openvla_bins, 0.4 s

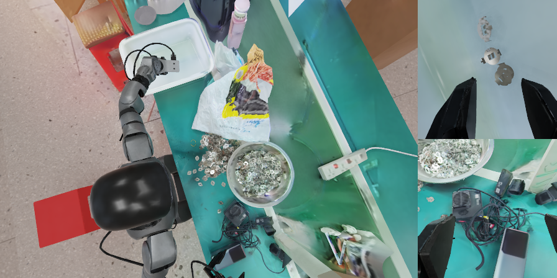R 75 390 603, 62 -41 68, 64 76 -13, 80. L -202 -341 915, 16 -30 94, -2 95 31, 37. Camera 875, 0 -18 -98

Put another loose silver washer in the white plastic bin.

128 128 128 128 128 128 255 155 133 72 116 162 158 98
